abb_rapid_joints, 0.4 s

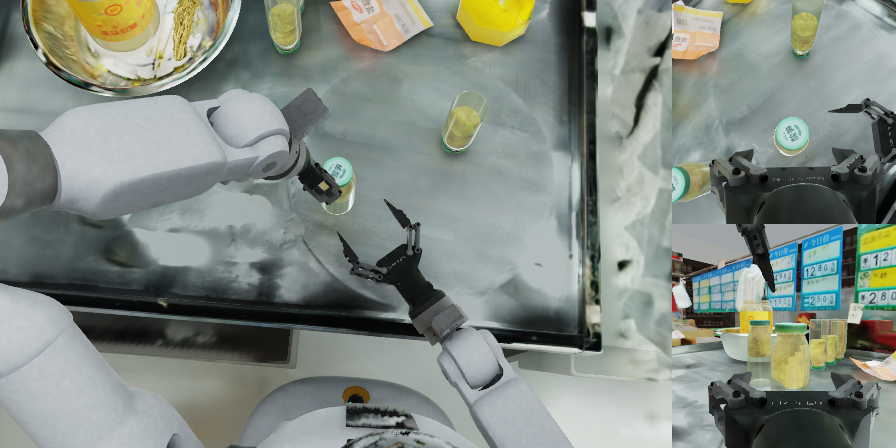R joints -82 67 -3 97 9 18 -6, 411 29 106, 76 64 0, 64 -76 0, 95. L joints 116 57 -60 -112 -121 31 -3, 452 98 220, 22 -26 -94, -76 -65 0, 93. Camera 93 45 1263, 25 2 -97, 9 -100 0
T_ROB_R: MoveAbsJ [-82.2,66.8,-3.4,97.3,9.0,18.1,-6.0], vmax, fine, tool0;
T_ROB_R: g_MoveTo 94.9;
T_ROB_L: MoveAbsJ [115.8,56.7,-60.3,-112.4,-120.7,31.5,-3.3], vmax, fine, tool0;
T_ROB_L: g_MoveTo 93.4;

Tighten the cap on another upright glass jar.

T_ROB_R: MoveAbsJ [-80.0,68.6,-4.1,96.0,8.6,16.7,-6.0], vmax, fine, tool0;
T_ROB_R: g_MoveTo 80.5;
T_ROB_L: MoveAbsJ [117.2,60.1,-59.1,-110.9,-122.2,29.1,-2.7], vmax, fine, tool0;
T_ROB_L: g_MoveTo 70.1;
